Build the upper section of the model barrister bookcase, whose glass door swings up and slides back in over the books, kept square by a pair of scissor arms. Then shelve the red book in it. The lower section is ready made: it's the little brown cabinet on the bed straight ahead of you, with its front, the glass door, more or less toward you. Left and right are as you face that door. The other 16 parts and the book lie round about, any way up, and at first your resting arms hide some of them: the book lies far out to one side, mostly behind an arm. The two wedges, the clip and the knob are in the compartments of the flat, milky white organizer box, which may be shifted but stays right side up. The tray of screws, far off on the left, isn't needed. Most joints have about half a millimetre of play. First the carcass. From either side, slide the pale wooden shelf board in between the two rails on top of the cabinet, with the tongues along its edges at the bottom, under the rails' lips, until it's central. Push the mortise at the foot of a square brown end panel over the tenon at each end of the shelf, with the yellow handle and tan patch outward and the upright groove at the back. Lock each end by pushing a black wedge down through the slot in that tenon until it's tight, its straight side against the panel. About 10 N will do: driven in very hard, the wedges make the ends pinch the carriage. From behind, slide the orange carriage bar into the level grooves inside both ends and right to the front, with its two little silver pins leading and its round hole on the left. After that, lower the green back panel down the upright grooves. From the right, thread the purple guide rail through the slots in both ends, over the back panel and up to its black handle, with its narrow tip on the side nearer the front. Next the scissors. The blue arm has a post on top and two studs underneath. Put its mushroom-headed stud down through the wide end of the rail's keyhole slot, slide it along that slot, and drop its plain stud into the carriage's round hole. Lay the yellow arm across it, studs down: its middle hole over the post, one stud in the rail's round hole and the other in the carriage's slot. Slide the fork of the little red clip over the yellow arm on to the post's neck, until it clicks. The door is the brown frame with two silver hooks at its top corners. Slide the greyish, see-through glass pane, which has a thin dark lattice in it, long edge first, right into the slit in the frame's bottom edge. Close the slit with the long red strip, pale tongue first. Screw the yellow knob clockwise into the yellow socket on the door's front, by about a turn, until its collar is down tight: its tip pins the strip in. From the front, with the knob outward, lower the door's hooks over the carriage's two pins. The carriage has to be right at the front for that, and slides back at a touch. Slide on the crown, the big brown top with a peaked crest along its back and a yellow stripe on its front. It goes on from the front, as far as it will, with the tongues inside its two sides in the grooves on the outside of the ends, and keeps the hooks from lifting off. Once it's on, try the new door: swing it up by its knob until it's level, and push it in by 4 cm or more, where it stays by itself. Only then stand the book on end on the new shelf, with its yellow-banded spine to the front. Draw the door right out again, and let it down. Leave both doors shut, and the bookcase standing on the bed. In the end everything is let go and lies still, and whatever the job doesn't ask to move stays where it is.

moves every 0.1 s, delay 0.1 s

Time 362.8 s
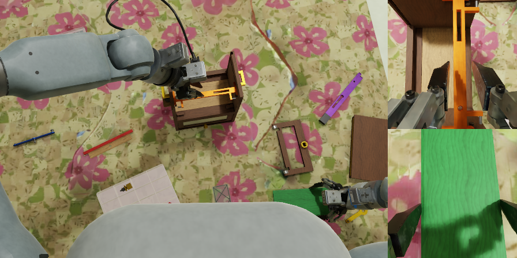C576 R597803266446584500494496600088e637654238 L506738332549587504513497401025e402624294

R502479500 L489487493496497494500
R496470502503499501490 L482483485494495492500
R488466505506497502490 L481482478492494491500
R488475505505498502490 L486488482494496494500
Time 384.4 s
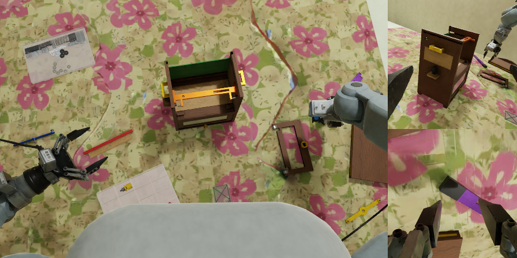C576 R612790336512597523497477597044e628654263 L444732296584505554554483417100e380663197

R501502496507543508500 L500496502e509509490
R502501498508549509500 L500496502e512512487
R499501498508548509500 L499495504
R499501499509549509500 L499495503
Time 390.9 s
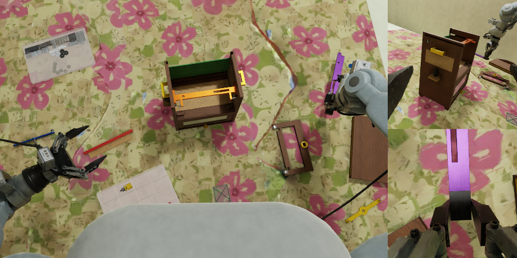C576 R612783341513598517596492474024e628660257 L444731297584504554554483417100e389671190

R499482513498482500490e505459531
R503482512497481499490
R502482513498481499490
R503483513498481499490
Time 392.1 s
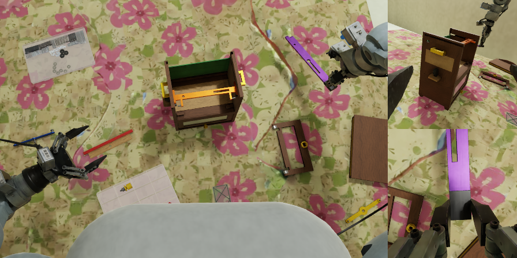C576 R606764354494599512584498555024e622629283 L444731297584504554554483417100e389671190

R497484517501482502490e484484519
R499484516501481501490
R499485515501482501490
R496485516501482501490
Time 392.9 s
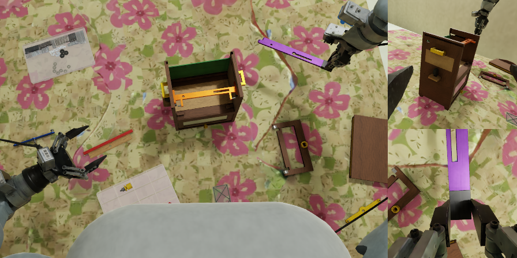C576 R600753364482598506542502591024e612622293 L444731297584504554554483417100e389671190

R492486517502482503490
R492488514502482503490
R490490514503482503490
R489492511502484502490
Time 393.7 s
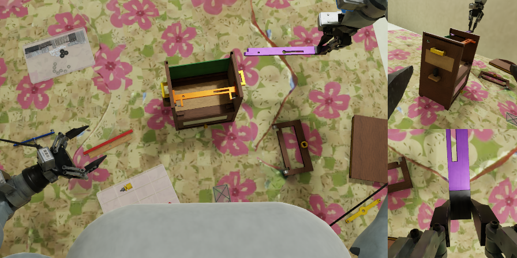C576 R592745372473596500498499600024e604624299 L444731297584504554554483417100e389671190

R493500502501494502490
R492501503502494502490
R491500502501493502490
R491500502501493502490
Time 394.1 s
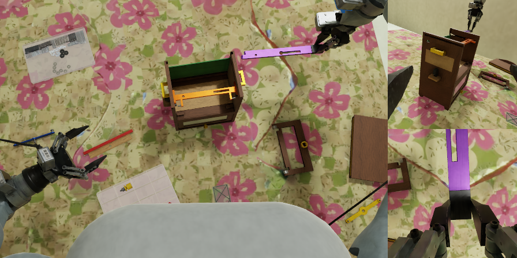C576 R590744372471596499489498599024e603625299 L444731297584504554554483417100e389671190

R492500503501495501490
R497500502
R498500501
hold
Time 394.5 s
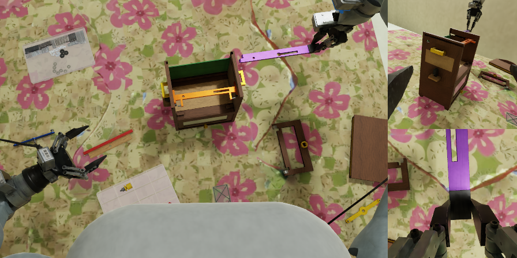C576 R588744373470595498483497599024e602626300 L444731297584504554554483417100e389671190

R498500501
R499500502
R499500502
R499500502
R498500501
R498500501
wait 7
R498501500
R496501500
R494500500
R493500500
R494499500
R494499500
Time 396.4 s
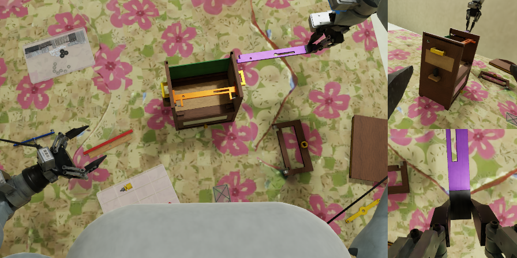C576 R585745372470595498483497599024e602626300 L444731297584504554554483417100e389671190

R495499500
R497499500
R496499499
R496499499
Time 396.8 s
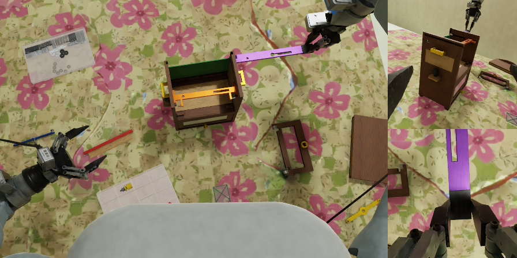C576 R583744372469595498483497599024e602625300 L444731297584504554554483417100e389671190

R496499499
R497499500
R497499500
R497500500
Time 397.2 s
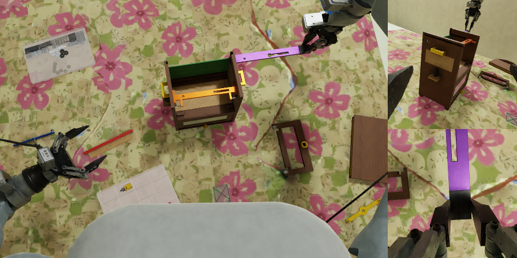C576 R581744372469595498483497599024e602624300 L444731297584504554554483417100e389671190

R498499500
hold
hold
hold
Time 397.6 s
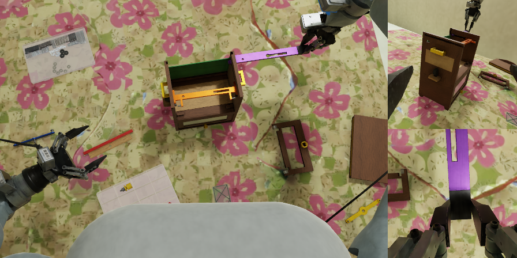C576 R580744371469595498483497599024e602624300 L444731297584504554554483417100e389671190

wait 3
R498500500
R494500500
R491500499
R490500499
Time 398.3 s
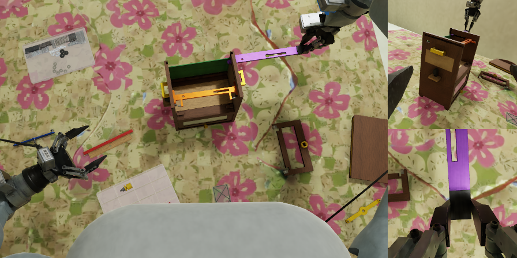C576 R579744371470595498484497599024e602623300 L444731297584504554554483417100e389671190

R488500499
R487500499
R483500498
R479500497
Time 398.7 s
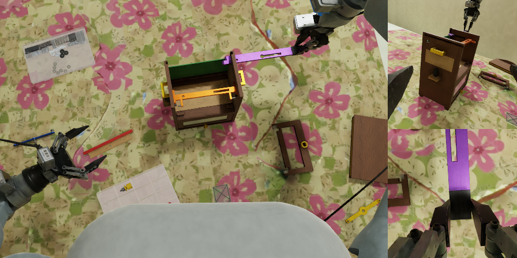C576 R575744371470595498484497599024e601622301 L444731297584504554554483417100e389671190

R477500497
R477500497
R477499497
R477499497
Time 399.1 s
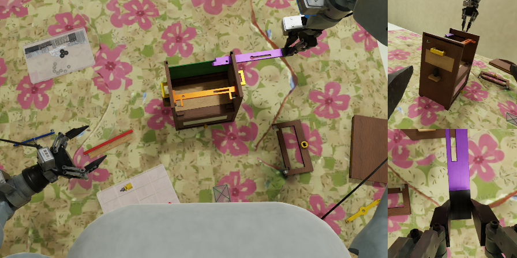C576 R568744370470595498484497599024e600620301 L444731297584504554554483417100e389671190

R476499497e500500500
R477499497e500501500
R475500496
R476500496
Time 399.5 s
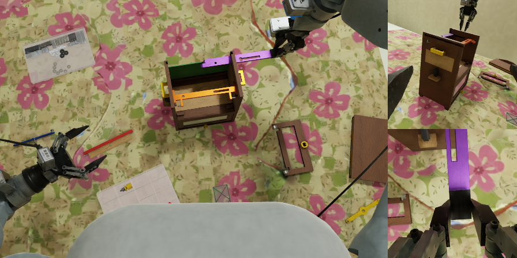C576 R560744368471596498484497599024e599620302 L444731297584504554554483417100e389671190

R476500496
R477500496
R477499497
R478499497
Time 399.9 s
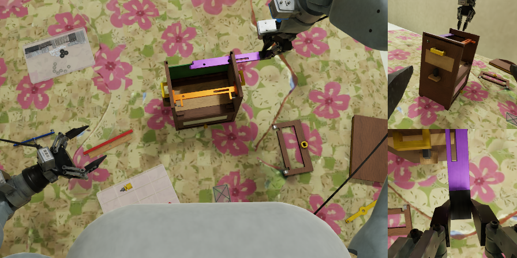C576 R551744367470595498484497599024e597619303 L444731297584504554554483417100e389671190

R485499498
R488500498
R488500498
R486500498
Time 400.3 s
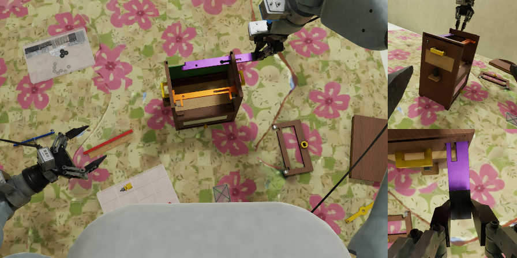C576 R546744366470595498484497599024e596619304 L444731297584504554554483417100e389671190

R488500498
R493500499e502504499
R493500499e502504499
R491500498
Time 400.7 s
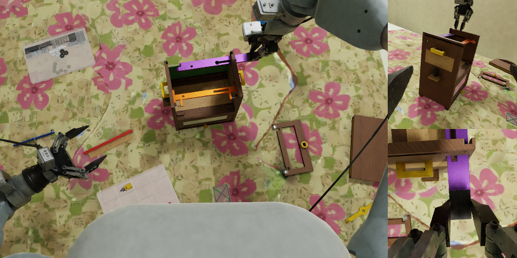C576 R543744366471596498483496599024e595620304 L444731297584504554554483417100e389671190

R489500498
R490500498
R494500499
R496500499
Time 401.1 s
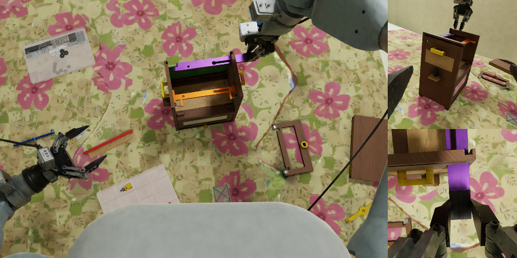C576 R541744365470595498483497599024e595620304 L444731297584504554554483417100e389671190

R497500499
R497500499
R497500499
R497500499
R498500499
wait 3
R497500500500500498490
R496500500500500497490
R497500500
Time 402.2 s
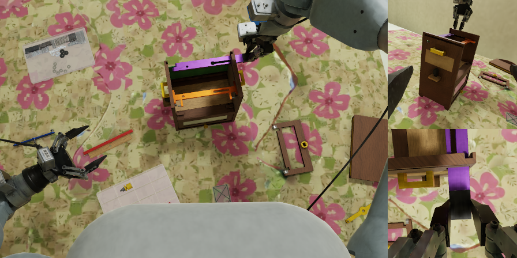C576 R540744365471596498484497599024e594620304 L444731297584504554554483417100e389671190

hold
R503500501
R503500501
R503500501
R502500501
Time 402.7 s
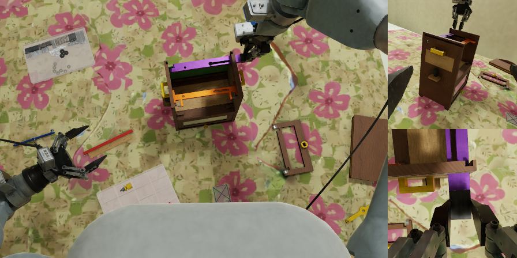C576 R539744365472596498483497599024e593620305 L444731297584504554554483417100e389671190

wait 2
R500501500
R498501499
R497501499
R495501499
R494501499
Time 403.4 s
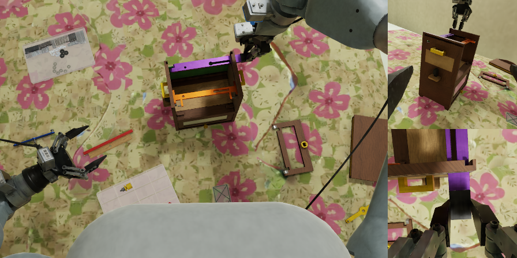C576 R539744365473596498483497599024e593619305 L444731297584504554554483417100e389671190

R493501498
R491501498
R490501498
R488501497
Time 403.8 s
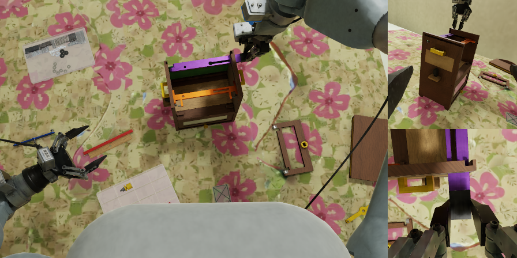C576 R539744365474596498484497599024e592619305 L444731297584504554554483417100e389671190

R487501497
R487501497
R489501497
R492501497
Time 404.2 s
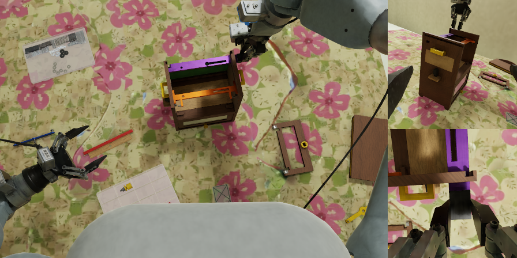C576 R536744365474596499484497599024e591619306 L444731297584504554554483417100e389671190

R492501498
R492501498
R492501497
R492501497
R492501498
R492501498
R492501497
R492501497
R492501498
R492501498
R492501497
R492501497
R495501498
R498501499
R500500500
hold
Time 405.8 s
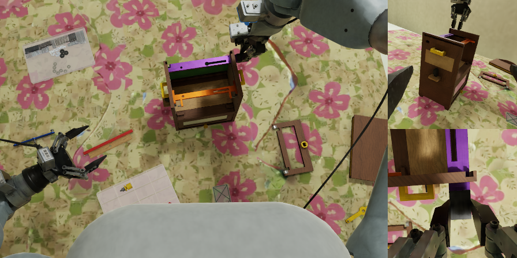C576 R536744365473596499483497599024e591619306 L444731297584504554554483417100e389671190

hold
hold
hold
hold
hold
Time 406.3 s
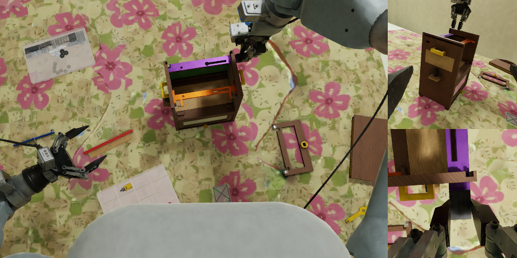C576 R536744365473596498483497599024e592619305 L444731297584504554554483417100e389671190

hold
R501500499
R503500499
R502500499
hold
R499500499
R497500499
R495500498
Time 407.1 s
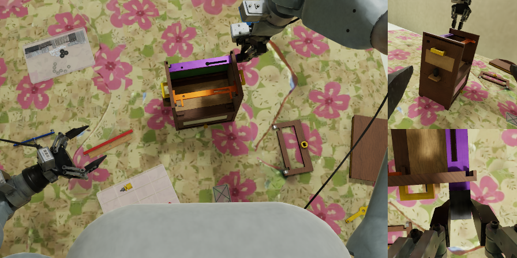C576 R537744365472596498484497599024e592619305 L444731297584504554554483417100e389671190

R494500498
R492501498
R491501498
R491500498
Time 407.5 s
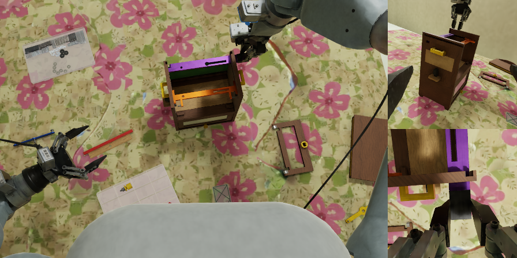C576 R536744365473596498484497599024e592619305 L444731297584504554554483417100e389671190

R492500498
R492501498
R492501498
R492500498
R492500498
R492501498
R492501498
R492500498
R492500498
R492501498
R492501498
R492500498
R495500498
R498501499
R500501500
hold
